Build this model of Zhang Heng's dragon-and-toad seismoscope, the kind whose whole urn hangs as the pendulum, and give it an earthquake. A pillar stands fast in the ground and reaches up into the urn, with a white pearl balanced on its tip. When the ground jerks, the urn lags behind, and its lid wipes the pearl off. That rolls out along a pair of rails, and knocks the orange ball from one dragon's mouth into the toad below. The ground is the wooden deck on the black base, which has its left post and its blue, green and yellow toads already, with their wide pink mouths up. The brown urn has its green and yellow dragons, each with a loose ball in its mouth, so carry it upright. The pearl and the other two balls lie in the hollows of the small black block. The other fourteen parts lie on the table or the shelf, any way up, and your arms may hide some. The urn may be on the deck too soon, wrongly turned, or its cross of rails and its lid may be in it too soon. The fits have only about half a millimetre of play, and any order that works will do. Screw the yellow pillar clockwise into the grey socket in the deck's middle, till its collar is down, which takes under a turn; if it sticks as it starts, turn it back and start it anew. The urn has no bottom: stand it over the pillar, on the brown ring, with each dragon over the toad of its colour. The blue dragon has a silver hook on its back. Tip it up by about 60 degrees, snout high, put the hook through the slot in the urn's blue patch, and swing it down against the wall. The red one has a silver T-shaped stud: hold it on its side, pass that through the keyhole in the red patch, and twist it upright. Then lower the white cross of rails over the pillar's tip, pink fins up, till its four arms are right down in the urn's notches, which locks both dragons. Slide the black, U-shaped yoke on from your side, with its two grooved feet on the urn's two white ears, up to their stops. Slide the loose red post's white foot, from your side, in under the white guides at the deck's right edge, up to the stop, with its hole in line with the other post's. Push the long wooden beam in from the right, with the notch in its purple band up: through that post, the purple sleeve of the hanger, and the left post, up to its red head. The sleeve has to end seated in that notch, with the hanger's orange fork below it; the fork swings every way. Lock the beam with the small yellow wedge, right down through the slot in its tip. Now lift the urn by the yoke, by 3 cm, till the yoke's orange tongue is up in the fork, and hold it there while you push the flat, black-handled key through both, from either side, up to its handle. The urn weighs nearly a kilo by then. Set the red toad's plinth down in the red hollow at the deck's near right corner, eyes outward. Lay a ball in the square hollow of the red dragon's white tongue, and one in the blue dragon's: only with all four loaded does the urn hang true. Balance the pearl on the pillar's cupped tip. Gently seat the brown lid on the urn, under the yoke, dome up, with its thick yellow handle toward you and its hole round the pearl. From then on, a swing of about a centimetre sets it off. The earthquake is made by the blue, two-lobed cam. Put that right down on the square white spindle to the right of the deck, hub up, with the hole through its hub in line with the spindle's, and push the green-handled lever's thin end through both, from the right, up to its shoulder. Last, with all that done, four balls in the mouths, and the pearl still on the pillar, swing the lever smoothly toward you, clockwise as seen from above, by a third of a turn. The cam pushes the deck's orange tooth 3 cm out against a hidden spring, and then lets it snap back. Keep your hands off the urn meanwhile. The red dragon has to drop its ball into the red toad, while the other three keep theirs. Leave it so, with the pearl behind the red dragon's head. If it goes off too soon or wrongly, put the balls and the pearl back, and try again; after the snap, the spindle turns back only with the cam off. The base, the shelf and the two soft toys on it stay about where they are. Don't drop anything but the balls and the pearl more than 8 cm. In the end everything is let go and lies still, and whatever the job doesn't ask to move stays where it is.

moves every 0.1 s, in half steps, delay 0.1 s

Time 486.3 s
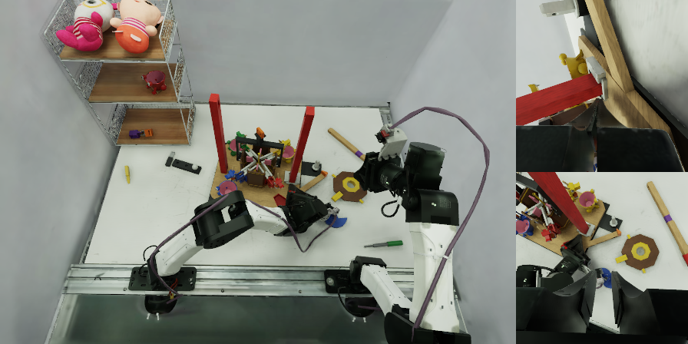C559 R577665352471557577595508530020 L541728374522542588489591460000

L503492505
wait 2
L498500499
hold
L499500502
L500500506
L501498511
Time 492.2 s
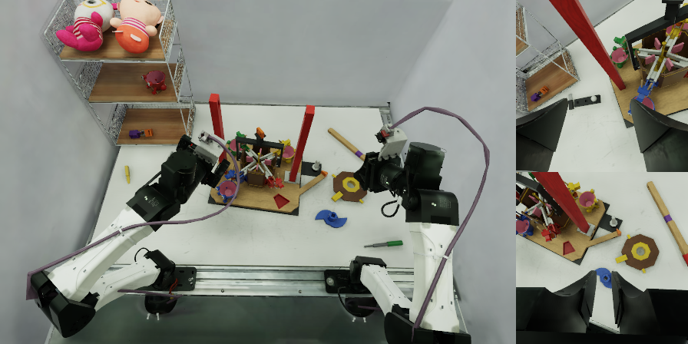C559 R577665352471557577595508530020 L464668369526528593590527467086

L422436532530486431500
L434434542535494441500
L449452571535504458500
L459470594533512470500
L453488607532516482500
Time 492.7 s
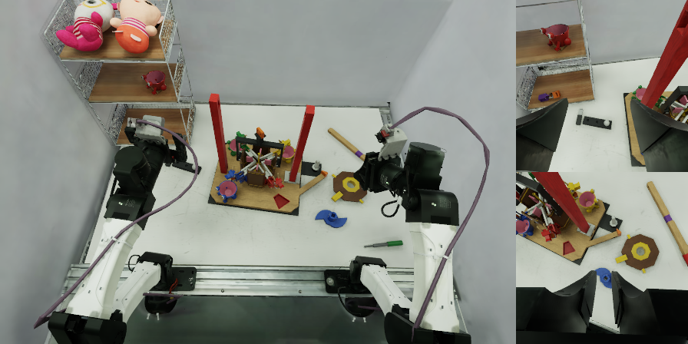C559 R577665352471557577595508530020 L440655380512499599599502488086

L448512612528520489500
L430526593526518495500
L424520572527516499500
L440506566527514501500
L462508570518512501500
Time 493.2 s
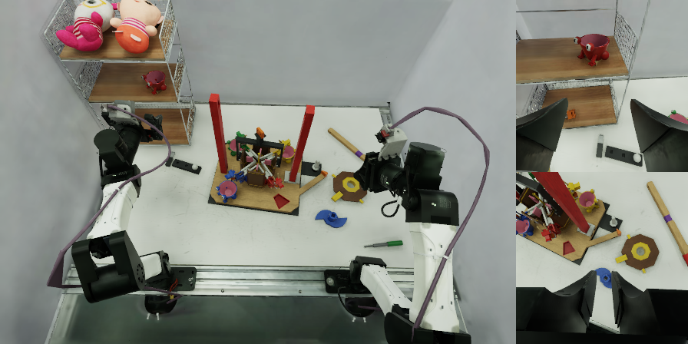C559 R577665352471557577595508530020 L416665402510492599600499490086

L505488587514514502500
L531458598514512502500
L546442594514510502500
L557450585511510499500
L556470559507508498500
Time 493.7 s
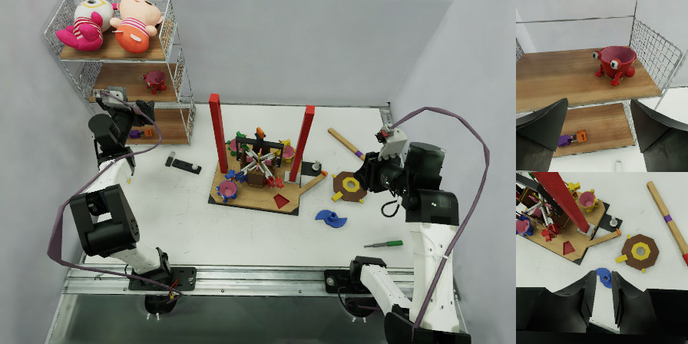C559 R577665352471557577595508530020 L413664421515487598599502485086

L546486542
L536494520
L535492510
L536490504
L539492503
